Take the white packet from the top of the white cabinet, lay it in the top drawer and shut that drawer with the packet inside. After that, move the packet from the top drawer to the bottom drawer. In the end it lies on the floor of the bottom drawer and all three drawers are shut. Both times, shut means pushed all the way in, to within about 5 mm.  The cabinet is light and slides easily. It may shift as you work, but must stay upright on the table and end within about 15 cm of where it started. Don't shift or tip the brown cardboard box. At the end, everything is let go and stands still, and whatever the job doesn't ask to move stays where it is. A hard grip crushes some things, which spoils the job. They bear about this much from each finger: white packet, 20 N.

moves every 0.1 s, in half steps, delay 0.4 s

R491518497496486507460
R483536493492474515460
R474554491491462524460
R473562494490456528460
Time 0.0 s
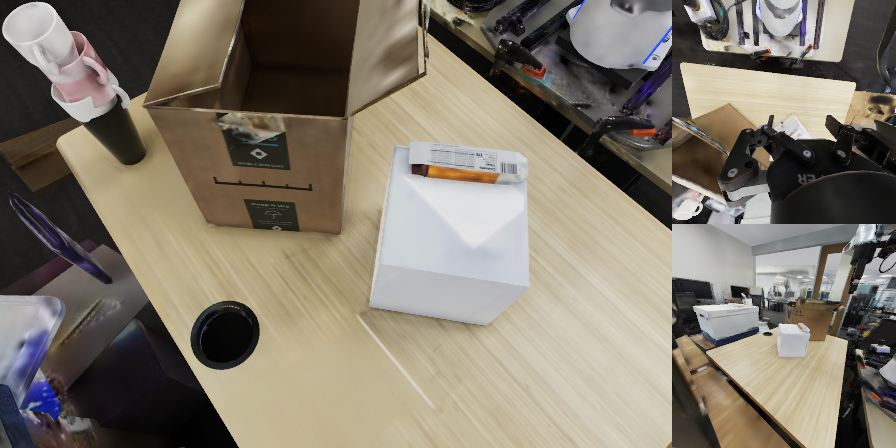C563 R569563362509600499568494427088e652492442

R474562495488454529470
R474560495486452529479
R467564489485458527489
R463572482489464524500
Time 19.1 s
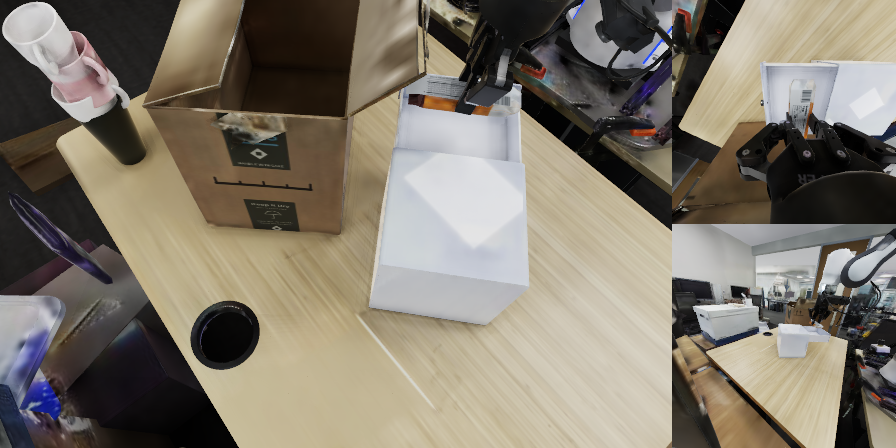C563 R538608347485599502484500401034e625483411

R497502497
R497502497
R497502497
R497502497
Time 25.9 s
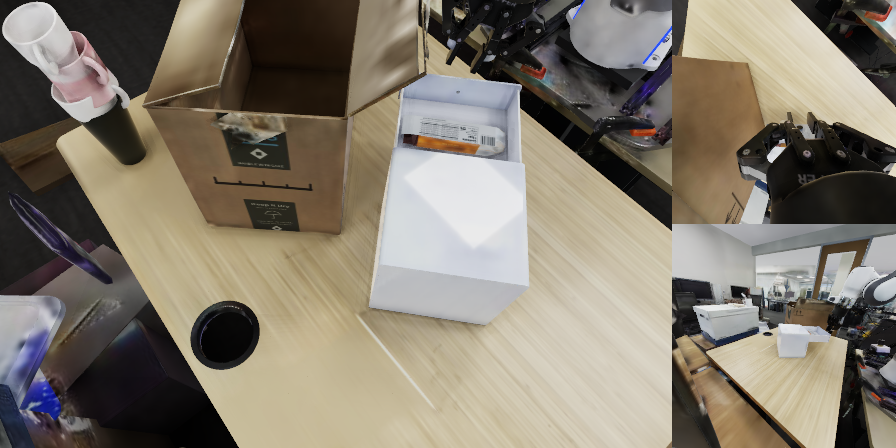C563 R543619373479598499594520474032e631483426

R459510393484494501500
R460510395484494501500
R462510395486494502500
R464510394488494502500
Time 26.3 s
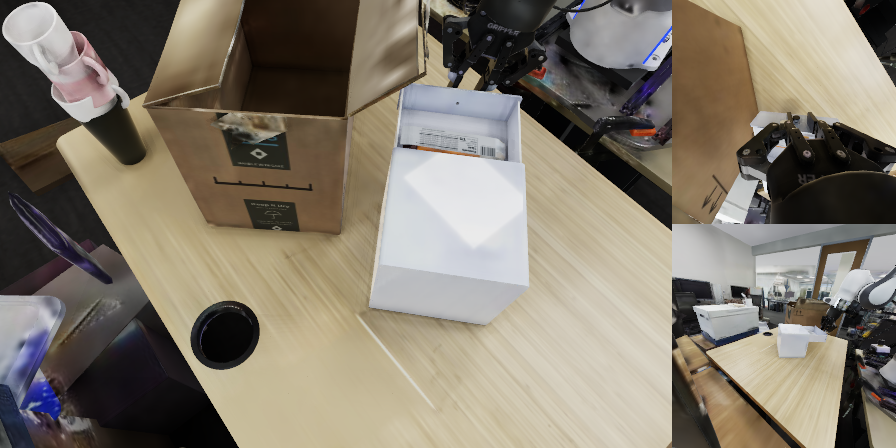C563 R542621359477597488596521483032e622483420

R467512420492496502500
R471512433
R474512443
R475510459
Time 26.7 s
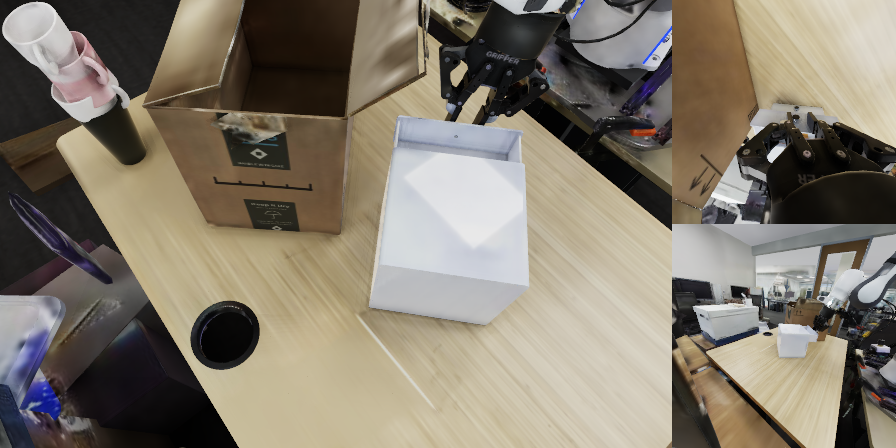C563 R540621345477595478597519483032e615483414

R477508472
R480508481
R481508485
R483506484
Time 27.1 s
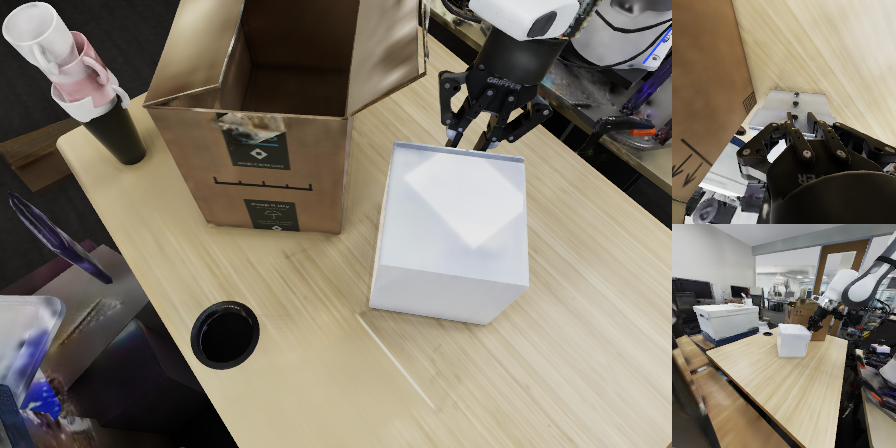C563 R539622335477594475597519484032e612484408

R483506486
R503506510497500489500
R524506537493498477500
R532504545492496475500
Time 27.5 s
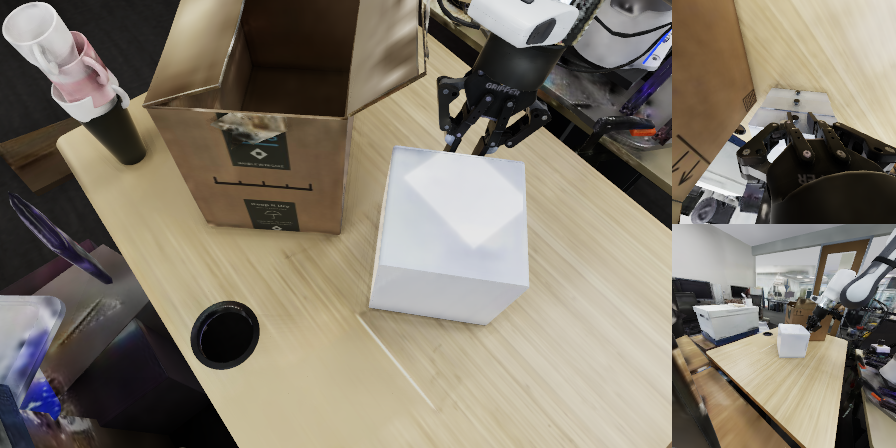C563 R538622334477594475597519485032e611484406

R531524547486494475500
R527536542478494477500
R526538532480492481500
R514546519481492487500e487510458
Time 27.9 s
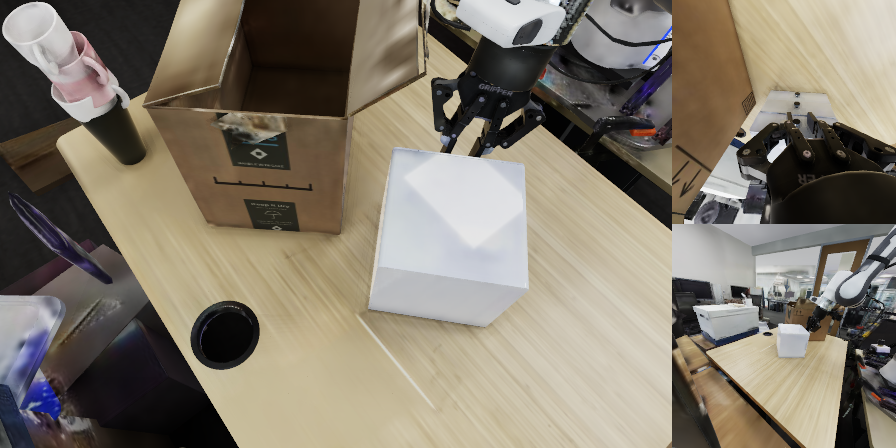C563 R538623335480594474597516482032e611484405

R500546506483492493500
R489544499489494497500
R486540496491494498500
R486534496493494498500
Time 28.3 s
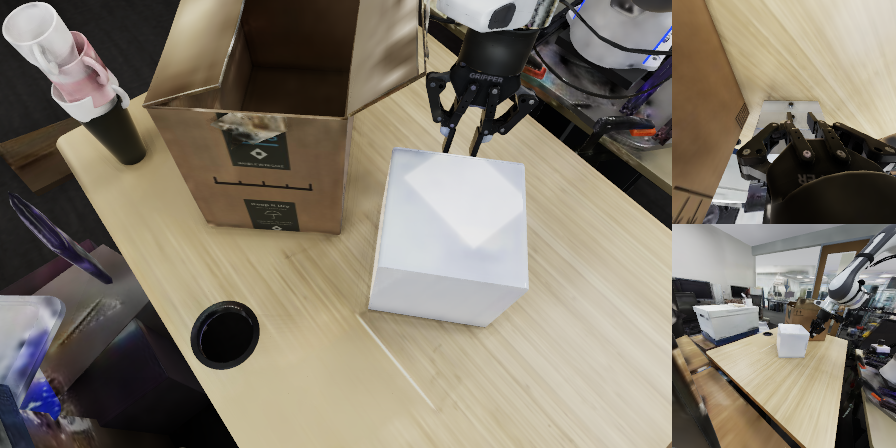C563 R541628342490594467598504481032e610485405

R488528495493496498500
R489524497493496498500e495514457
R491520498493496498500e497512463
R492520500493496498500
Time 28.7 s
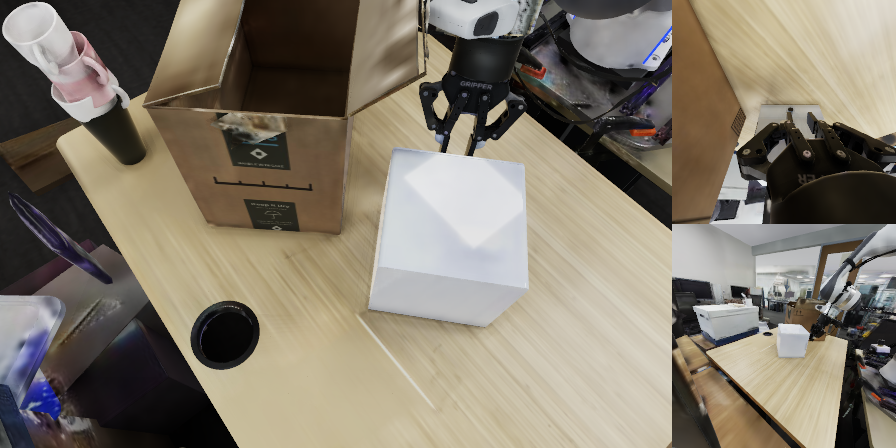C563 R540634343492592461598502482032e608486397

R494518500494496500500
R498512499494498500500
R500506500
hold
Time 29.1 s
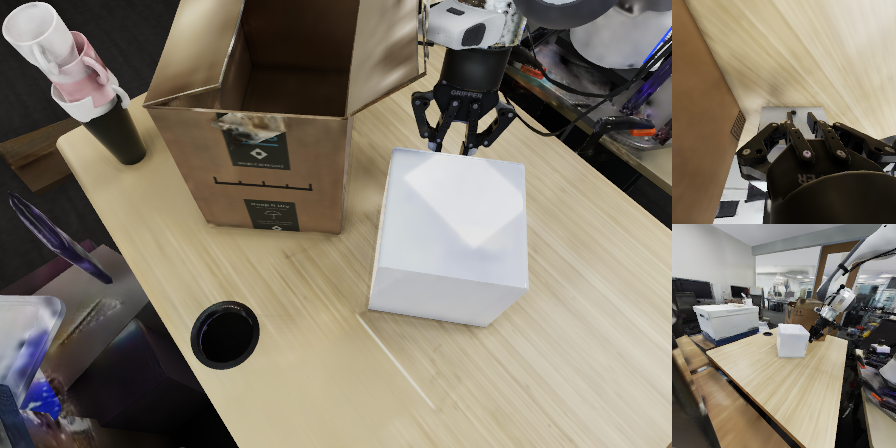C563 R539637342492591459599501483032e607488391

hold
hold
hold
hold
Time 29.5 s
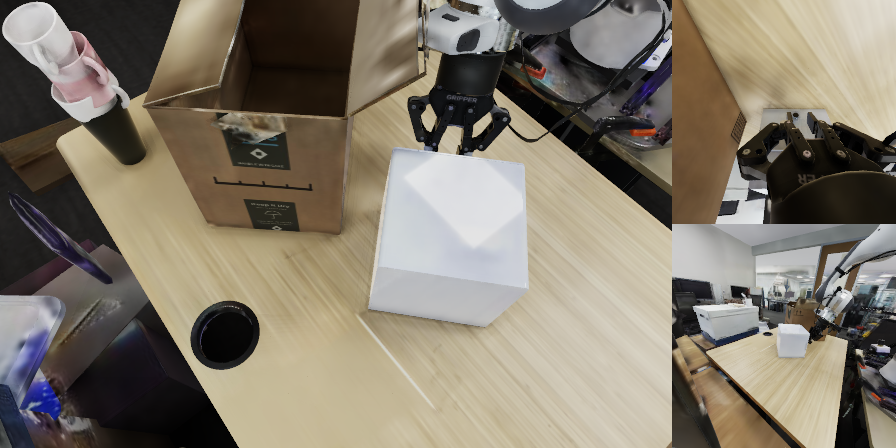C563 R538639342492590458599501483032e607490388

hold
hold
hold
hold
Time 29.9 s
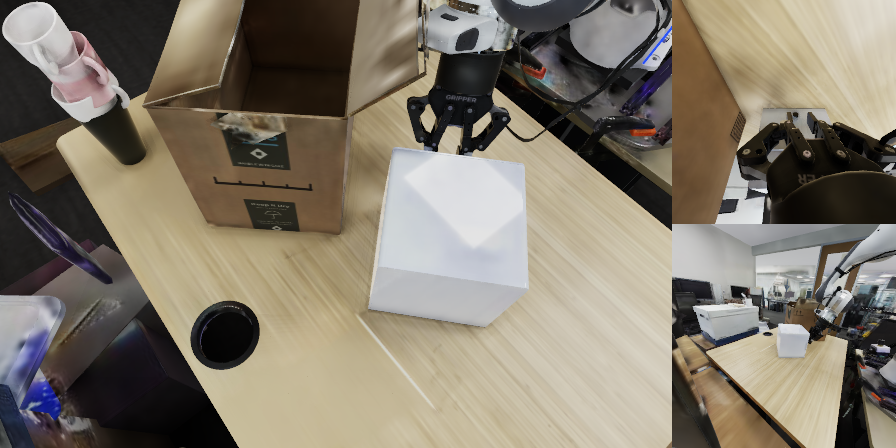C563 R538639342492590457599501484032e607490387

R499522484
R497546463
R492564452
R489568455506498500500
R485566465509498502500
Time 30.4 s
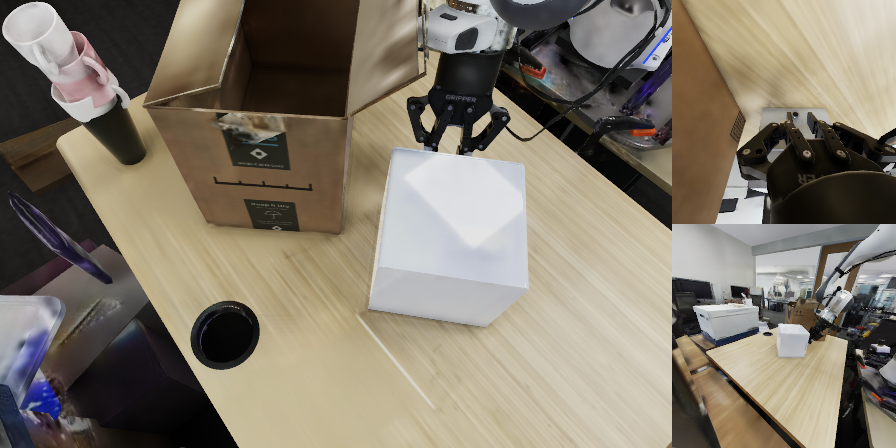C563 R538639342493590456599500484032e607490387

R485550479509498502500
R486534490
R488520495
R491510497
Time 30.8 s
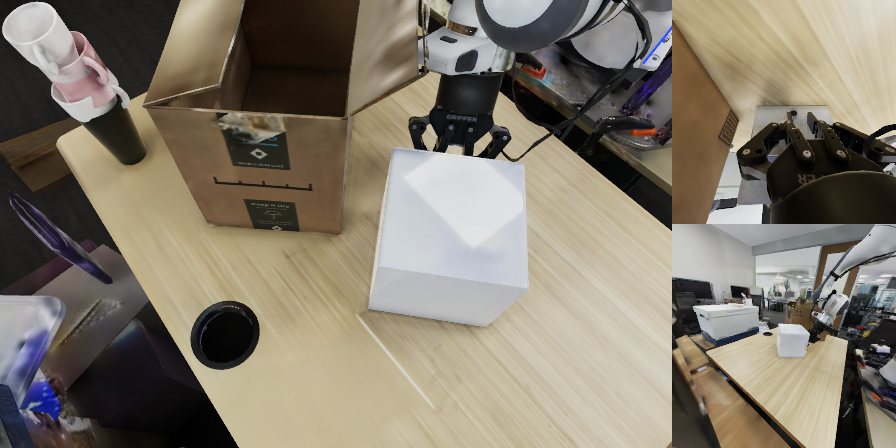C563 R539643336493588453599499484032e606493381

R493508498
R496508499
R498506501500502500480
R498506501499502498480
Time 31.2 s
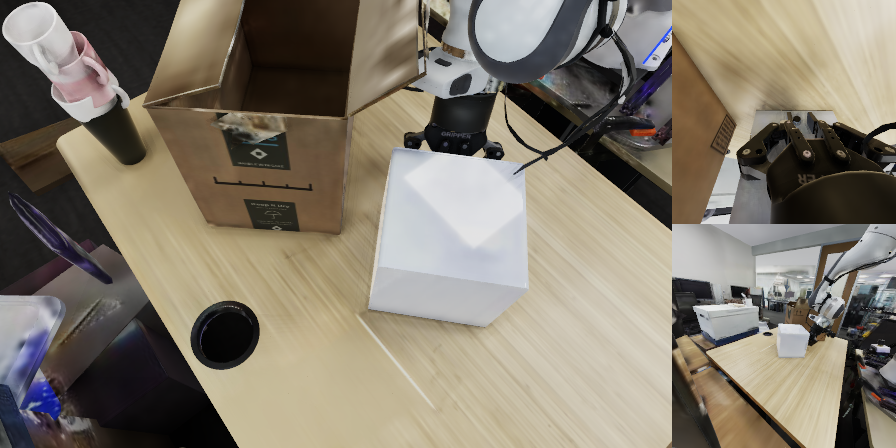C563 R537648334493590456599500485032e606497373

R498502501500500500483
R500500500500500500493
hold
hold
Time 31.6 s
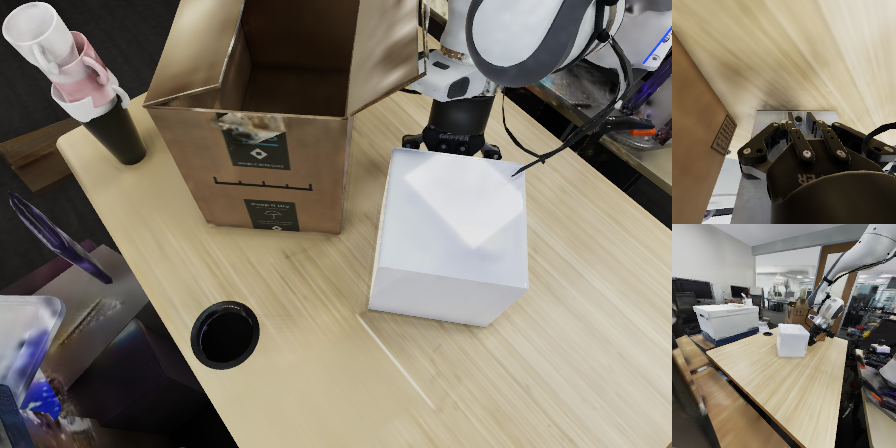C563 R537649334493590456599500484029e606498372

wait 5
R508500519
R515500535504500499500
R520500565508500498500
R527498594512500498500
R525498591512500498500
R527498603514500498500
R529498608516498497500
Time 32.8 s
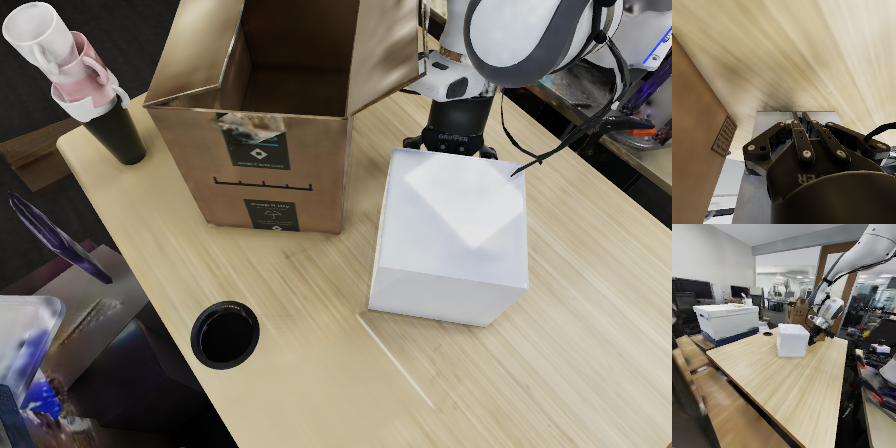C563 R537649334493590456599500484013e606498373

R527498596516498497500
R529498604516498497500
R529498610518498497500
R527498596515498495500
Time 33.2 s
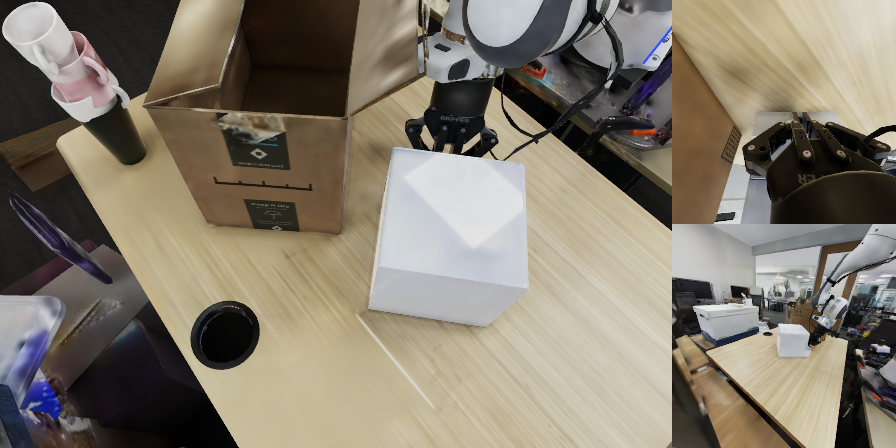C563 R538649344493591460599500483013e605496376

R520498588511500497500
R513498578508500498500
R509498558506500498500
R508498546
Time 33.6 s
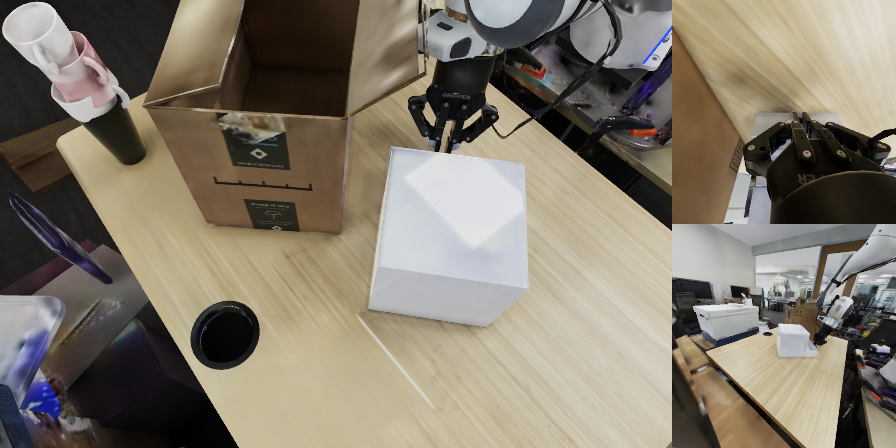C563 R540649356494594465599501484013e605493381

R506498534
R504498528
R506498525
R506498525
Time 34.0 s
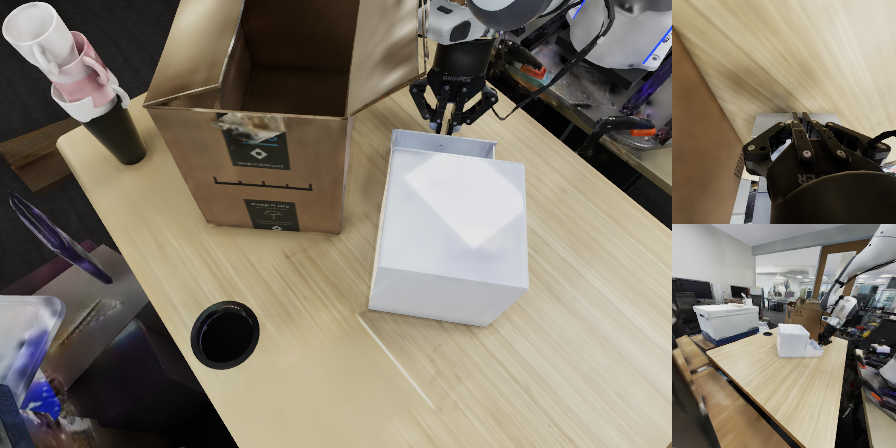C563 R541649363495594467599500484013e604492384

R506498525506500498519
R506498525506500498519
R504498522504500499517
R506496506502502499508
R505494496
